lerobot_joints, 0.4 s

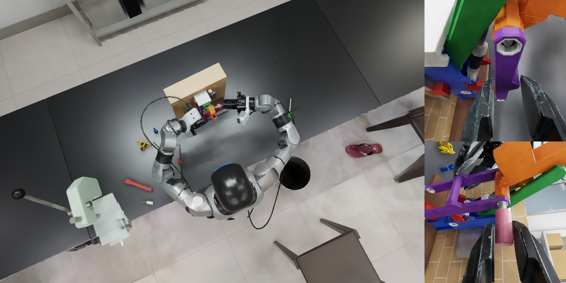R joints -47 -66 19 15 16 -47 43, 334 -108 251, 43 89 -13, 26 2 97, 16. L joints -79 42 -31 5 -39 54 -62, 325 -26 198, 7 -87 -49, -100 -8 -2, 23. Camera 17 69 1189, 20 -8 -98, -41 -91 -1
{"right_j1.pos": -46.6, "right_j2.pos": -66.1, "right_j3.pos": 19.2, "right_j4.pos": 14.8, "right_j5.pos": 16.4, "right_j6.pos": -47.5, "right_j7.pos": 43.1, "right_grip.pos": 19, "left_j1.pos": -78.6, "left_j2.pos": 41.5, "left_j3.pos": -31.4, "left_j4.pos": 4.7, "left_j5.pos": -38.8, "left_j6.pos": 54.2, "left_j7.pos": -61.8, "left_grip.pos": 28}

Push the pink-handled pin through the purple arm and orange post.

{"right_j1.pos": -46.7, "right_j2.pos": -65.7, "right_j3.pos": 19.2, "right_j4.pos": 12.6, "right_j5.pos": 14.8, "right_j6.pos": -45.7, "right_j7.pos": 41.6, "right_grip.pos": 0, "left_j1.pos": -78.6, "left_j2.pos": 41.5, "left_j3.pos": -31.4, "left_j4.pos": 4.7, "left_j5.pos": -38.8, "left_j6.pos": 54.3, "left_j7.pos": -61.7, "left_grip.pos": 20}
